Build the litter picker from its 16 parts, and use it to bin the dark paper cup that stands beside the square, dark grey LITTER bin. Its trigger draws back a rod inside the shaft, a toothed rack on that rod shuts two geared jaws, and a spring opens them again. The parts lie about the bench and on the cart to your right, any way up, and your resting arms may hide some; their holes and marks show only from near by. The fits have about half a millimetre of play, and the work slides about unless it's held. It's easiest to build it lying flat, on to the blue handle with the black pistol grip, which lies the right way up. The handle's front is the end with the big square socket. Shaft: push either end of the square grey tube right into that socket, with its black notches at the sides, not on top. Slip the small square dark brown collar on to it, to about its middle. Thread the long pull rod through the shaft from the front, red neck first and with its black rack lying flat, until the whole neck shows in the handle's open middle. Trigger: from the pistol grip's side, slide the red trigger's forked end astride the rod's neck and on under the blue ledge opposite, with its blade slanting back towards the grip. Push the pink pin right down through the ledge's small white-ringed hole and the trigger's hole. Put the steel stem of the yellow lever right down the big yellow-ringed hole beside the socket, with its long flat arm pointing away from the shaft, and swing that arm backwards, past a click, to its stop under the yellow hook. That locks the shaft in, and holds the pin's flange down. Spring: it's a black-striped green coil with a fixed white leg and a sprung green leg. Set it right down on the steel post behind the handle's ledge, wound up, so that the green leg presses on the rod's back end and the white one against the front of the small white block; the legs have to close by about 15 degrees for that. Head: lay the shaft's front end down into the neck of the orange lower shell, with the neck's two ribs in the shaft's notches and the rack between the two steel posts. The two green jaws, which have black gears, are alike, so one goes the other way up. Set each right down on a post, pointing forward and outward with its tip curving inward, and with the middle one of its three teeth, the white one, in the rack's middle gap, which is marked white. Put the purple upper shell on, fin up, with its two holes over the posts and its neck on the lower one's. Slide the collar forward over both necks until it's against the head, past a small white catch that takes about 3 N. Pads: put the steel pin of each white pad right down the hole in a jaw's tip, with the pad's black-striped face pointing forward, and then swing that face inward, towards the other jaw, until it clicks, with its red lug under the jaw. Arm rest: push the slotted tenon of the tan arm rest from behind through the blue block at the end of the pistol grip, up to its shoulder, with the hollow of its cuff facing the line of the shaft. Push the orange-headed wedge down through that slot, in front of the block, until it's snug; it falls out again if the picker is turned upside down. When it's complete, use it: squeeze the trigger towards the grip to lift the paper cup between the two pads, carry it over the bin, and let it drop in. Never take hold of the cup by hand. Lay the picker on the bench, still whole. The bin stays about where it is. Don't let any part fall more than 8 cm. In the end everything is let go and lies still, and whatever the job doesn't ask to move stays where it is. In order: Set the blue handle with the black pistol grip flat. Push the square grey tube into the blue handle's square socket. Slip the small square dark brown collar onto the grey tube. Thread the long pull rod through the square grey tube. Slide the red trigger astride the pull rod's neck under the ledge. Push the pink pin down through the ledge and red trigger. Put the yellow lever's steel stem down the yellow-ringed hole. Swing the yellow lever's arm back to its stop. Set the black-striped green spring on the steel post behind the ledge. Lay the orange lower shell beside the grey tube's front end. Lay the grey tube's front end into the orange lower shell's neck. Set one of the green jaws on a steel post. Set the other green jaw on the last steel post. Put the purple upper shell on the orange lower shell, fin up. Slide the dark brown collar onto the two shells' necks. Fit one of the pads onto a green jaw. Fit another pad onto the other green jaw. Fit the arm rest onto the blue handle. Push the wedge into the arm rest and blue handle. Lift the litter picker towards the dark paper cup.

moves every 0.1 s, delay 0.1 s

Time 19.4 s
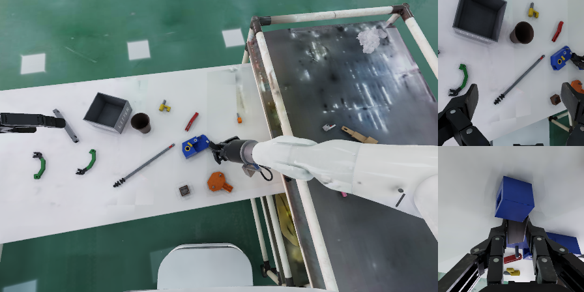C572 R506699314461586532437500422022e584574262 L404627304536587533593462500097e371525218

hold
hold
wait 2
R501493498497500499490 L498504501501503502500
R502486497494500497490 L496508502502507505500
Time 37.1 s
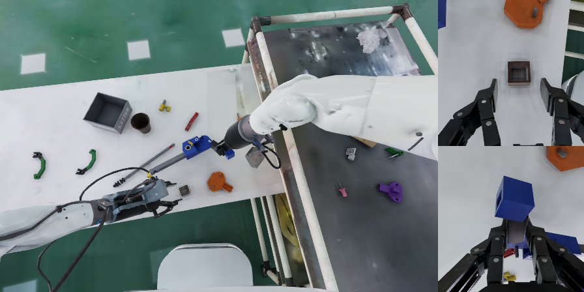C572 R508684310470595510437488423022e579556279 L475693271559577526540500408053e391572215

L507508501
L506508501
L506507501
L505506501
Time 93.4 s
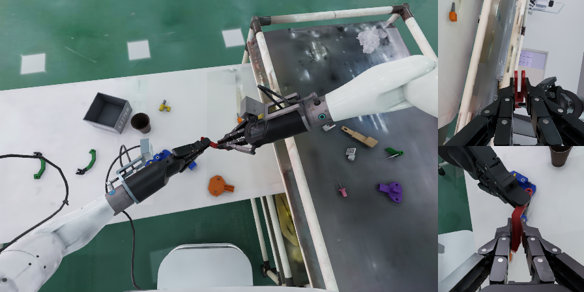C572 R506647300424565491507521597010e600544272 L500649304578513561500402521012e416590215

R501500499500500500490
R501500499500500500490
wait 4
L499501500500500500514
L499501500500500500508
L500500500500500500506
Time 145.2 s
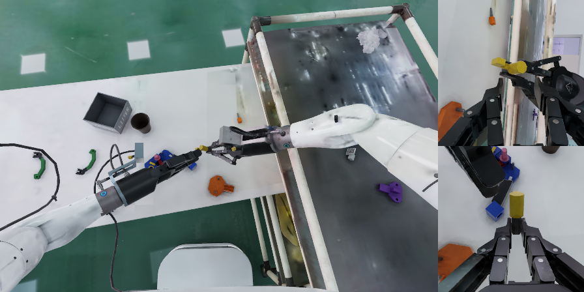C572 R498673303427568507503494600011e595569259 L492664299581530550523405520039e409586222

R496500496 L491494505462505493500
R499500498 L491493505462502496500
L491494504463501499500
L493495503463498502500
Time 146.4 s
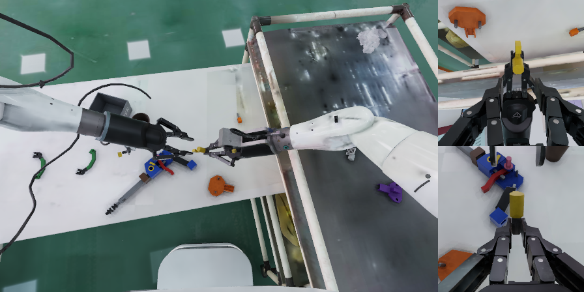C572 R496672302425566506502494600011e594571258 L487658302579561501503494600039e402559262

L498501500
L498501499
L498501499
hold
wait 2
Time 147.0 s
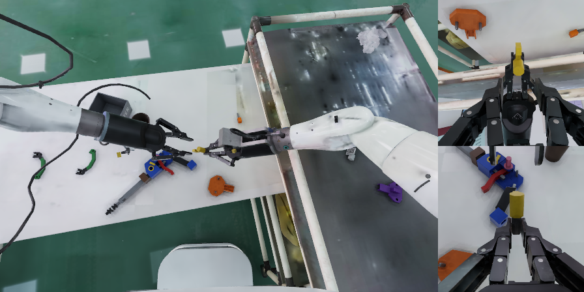C572 R496672302425566506503494600011e594571258 L487658302579561501503494600039e402559262

hold
L502502501500500500492
L505504501500500500492
L510507500500500500490
L513508500500500500494
L510506500
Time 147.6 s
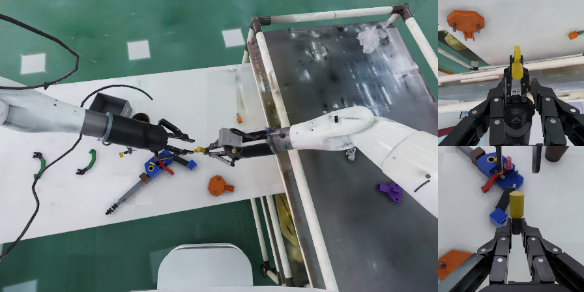C572 R496672302425566506503494600011e594571258 L488660303579562502502494600030e403560262

L509505499
L507505499
L508505499
L508504500
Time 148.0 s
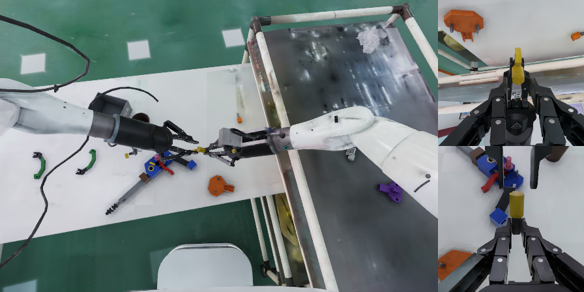C572 R496672302425566506503494600011e594571258 L491662302579562502502494600028e405561263

L508504500
L507504500
L505503500
L503501501500500500471
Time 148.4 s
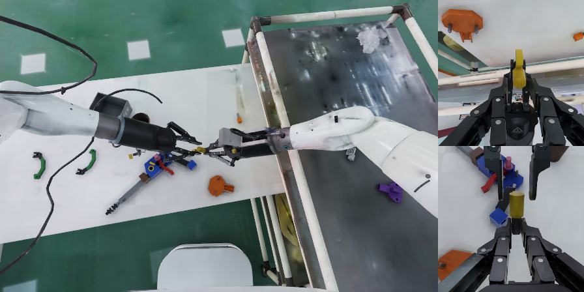C572 R496672302425566506503494600011e594571258 L494664302579562502503494600028e406563263

L502500501500500500471
L502500500500500500481
L502500500500500500485
L501499500500500499485
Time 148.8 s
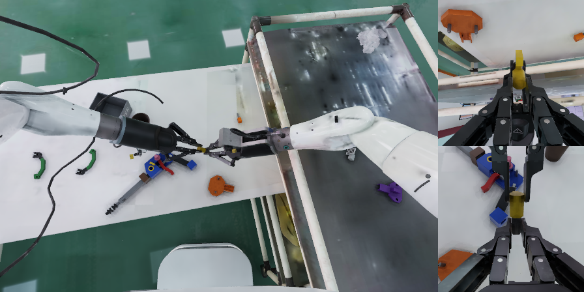C572 R497672302425566506503494600011e594571258 L494664302578562502503494600015e407563263

L501499500500500499485
hold
hold
hold
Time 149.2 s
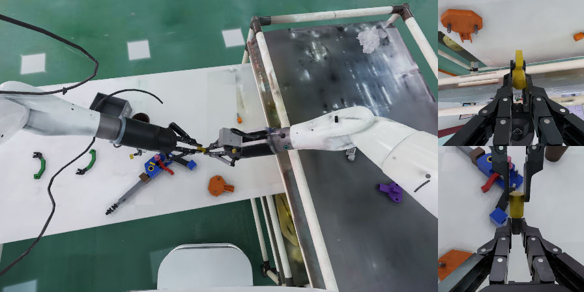C572 R496672302425566506503494600011e594571258 L494664302579562502503494600015e407563263

hold
R499500500500500500514
R499500500500500500508
R499500500500500500506
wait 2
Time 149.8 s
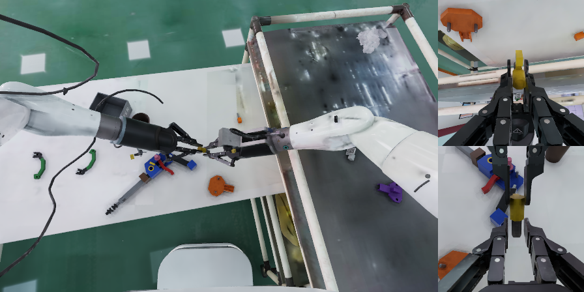C572 R496672302425566506503494600019e594571258 L494664302579561502503494600015e407563263

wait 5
R504497499
R507494499
R516488499500499499500
R521483498501498499500
R518482498507491496500 L494502499501503502490
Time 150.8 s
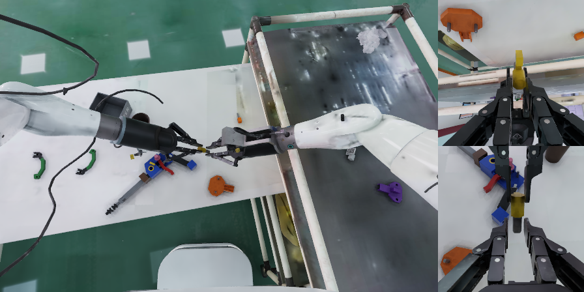C572 R499668301425566505501494600019e597568258 L494664302579561502503494600016e408563264

R513483497511484494500 L489504498501506504490
R502483497517475492505 L477509494503513509490
R495485498521469490505 L469511489504519513490
R489485497524466491526 L461513489505522516490
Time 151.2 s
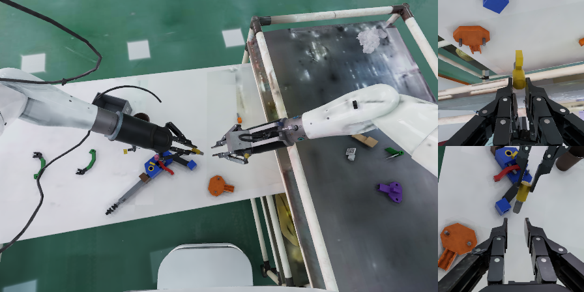C572 R503663299432573498474478594021e600561262 L487666301573568494516492598015e411560268

R487485498525465492523 L459513489506524517490
R488489496524464493516 L457514488506524517490
R487490497524463494500 L457514489505524516490e511483514
R487492496523464495500 L456515489505521517490
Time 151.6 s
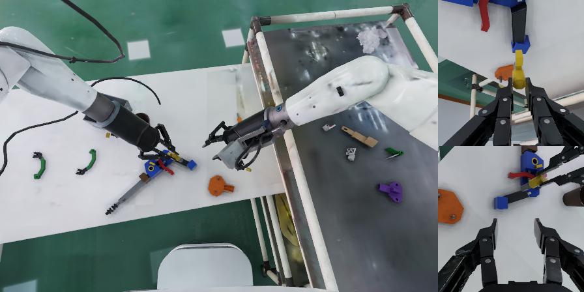C572 R499658298442581494431455557045e595554271 L471671297551583480548491587015e417552277

R487493495522463496500 L457514490505518518490e488476506
R488494494521462497500 L456515492509514518490
R487494494520461499500e480499513 L457517495513509519490
R487496494519462500500e481502509 L469514495512506514490
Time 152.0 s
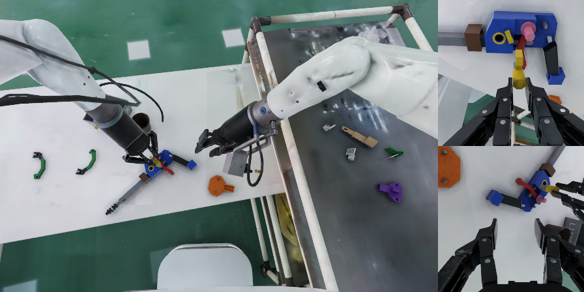C572 R495656296450586491414450497046e589551277 L455677293524595479566500575015e414544279

R487498494518463501500 L479511497510505509490
R488511494518469501500 L489506500505503504490
R490522496517475501500 L495502501502502501490
R494543493516482500500 L498500502
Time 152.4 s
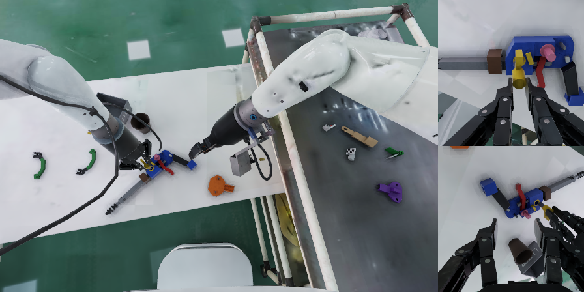C572 R490658295453588492429457445046e583553279 L448681291512598488570500572015e410537279

R494556495514489500500 Le504494504
R496561492514493500500 Le505494504
R496559493514496500500
R496544492510497500500
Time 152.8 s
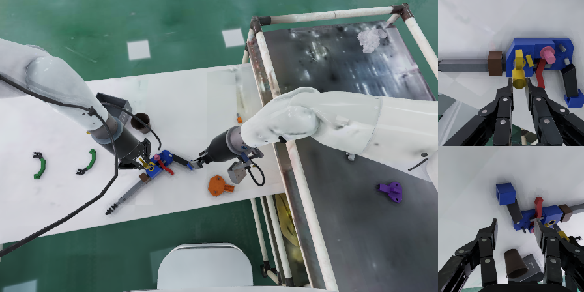C572 R488679296454589505438472427046e582564273 L448681291512599489570500572015e410536279

R498530492506497500500
R497513496503499501500
R500505496e500507493
hold
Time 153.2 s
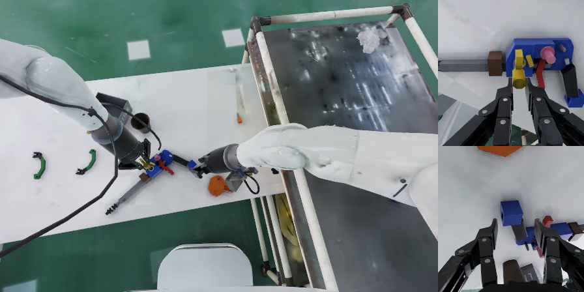C572 R487689294453588511440478423046e581572266 L448681291512599488570500572015e410536279

R502501500
R502502499
hold
hold
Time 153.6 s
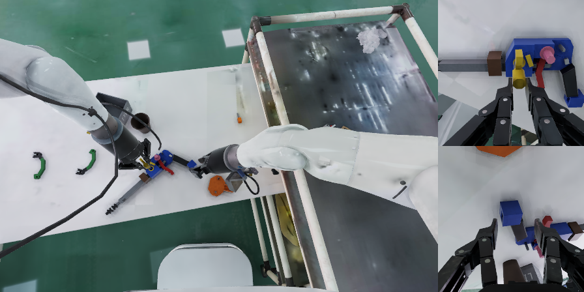C572 R487689294453588511440478423046e582573265 L448681291512599489570500572015e410536279

hold
hold
L502502500
L503503500499501499490
L502505500
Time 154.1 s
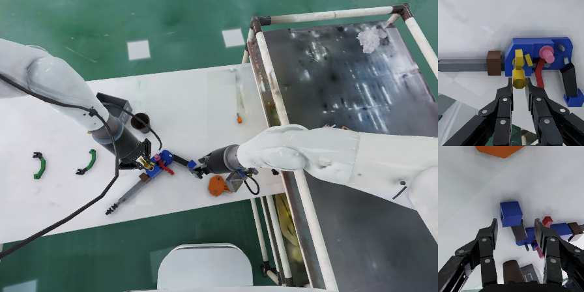C572 R488689294453588511440478423046e582573265 L448681291512599488570500571015e411536280

L501505500
L501504499
L501503500
L500503501
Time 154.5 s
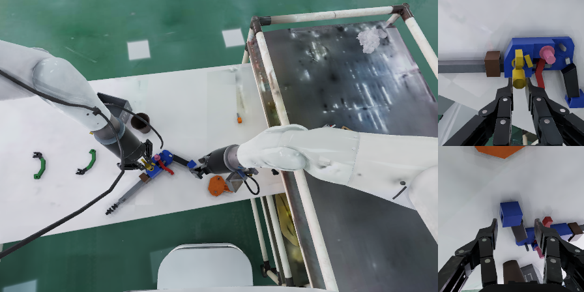C572 R488689294453588511440478423046e582573265 L449683291513598488571500571015e412538280

L500504500e506499503
L500505500e506499503
L500506501
L500506501
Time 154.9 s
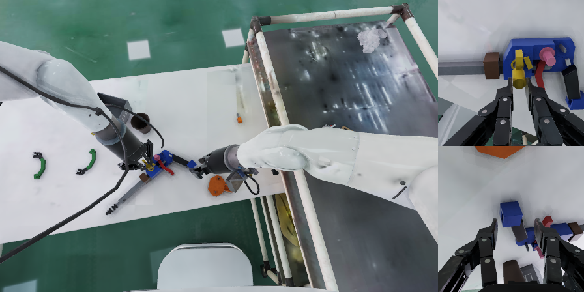C572 R488689294453588511440478423046e582573265 L449684291513598488571500571015e413538280

L500507500
L500506500
L500506500
L500506501
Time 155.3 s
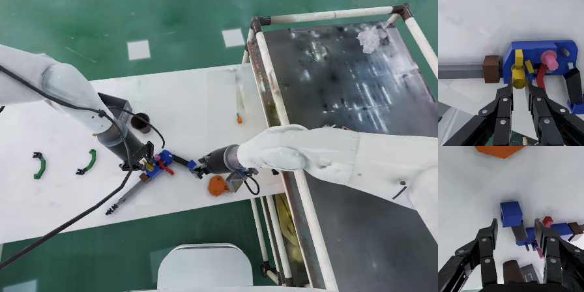C572 R488689294453588511440478423046e582573265 L449687291513598488571500571015e414540280

L500506501
L500505500
L500504500
L501504501
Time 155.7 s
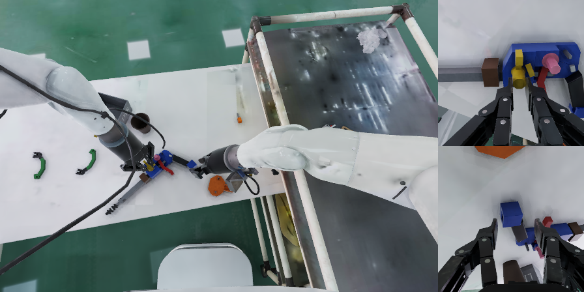C572 R488689294453588511440478423046e582573265 L449688291513598487571500571015e414542280

L500500500
hold
hold
hold
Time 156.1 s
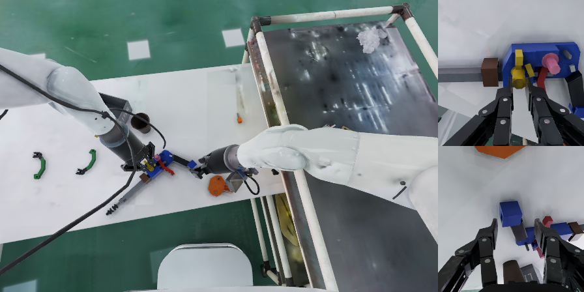C572 R488689294453588511440478423046e581573265 L449688291513598487571500571015e414542280

hold
R498505502502501498500
R497511504504502496500
R492512501504501497500
R490510499503500499500
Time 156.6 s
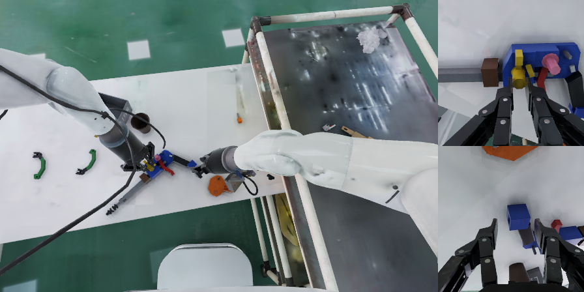C572 R488692296457589515437483424046e579576264 L449688291513598488570500571015e414542280

R492509500502500499500
R493507501502501499500
R493504501
R495505500
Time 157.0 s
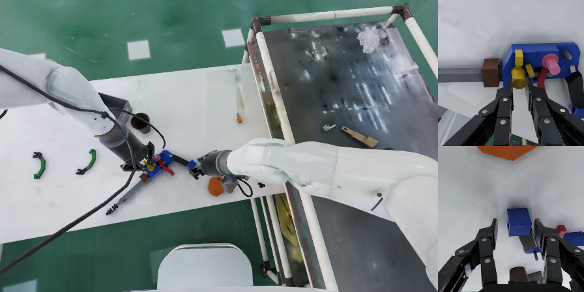C572 R486695296459589519436486424046e575579261 L449688291513598488570500571015e414542280

R495505501502500500500
R494505501
R493504498501500500500
R496501500501501500478
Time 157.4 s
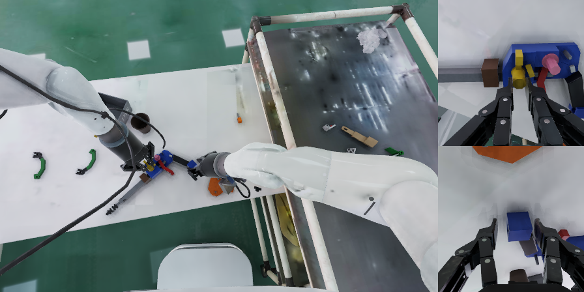C572 R485698297459589521436488424046e574581260 L449688291513598488570500571015e414542280

R496500499500500501478
R498500499500500501484
R500500500500500500494
R500500500500500500494
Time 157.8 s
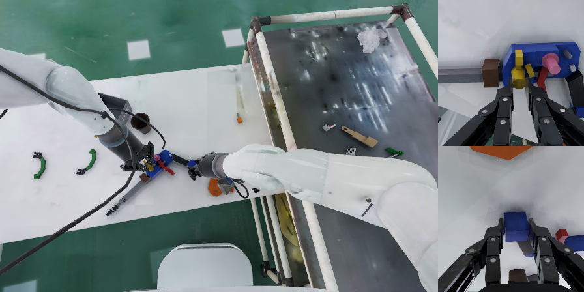C572 R484698297459589521436488424030e573582259 L449688291513598488570500571015e414542280

R500500500500500500494
R500500500500500500504
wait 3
L500500500500500500514
L500499500500500500505
L497500503
